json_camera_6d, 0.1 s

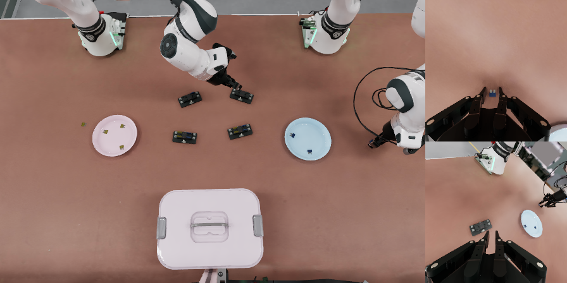R 93 -214 1023, 62 16 77, 62 51 -60, 18. L 656 4 1069, 3 35 94, -80 57 -19, 35. Camera 1034, -2 -35 -94
{"right": {"position": [0.093, -0.214, 1.023], "rotation": [0.484, -0.847, -0.219, 0.616, 0.507, -0.603], "gripper": 0.018}, "left": {"position": [0.656, 0.004, 1.069], "rotation": [0.596, 0.747, -0.293, -0.802, 0.567, -0.187], "gripper": 0.035}}

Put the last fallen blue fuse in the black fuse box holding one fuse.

{"right": {"position": [0.093, -0.214, 1.022], "rotation": [0.484, -0.847, -0.219, 0.616, 0.508, -0.602], "gripper": 0.018}, "left": {"position": [0.654, -0.004, 1.056], "rotation": [0.597, 0.747, -0.292, -0.802, 0.568, -0.186], "gripper": 0.035}}
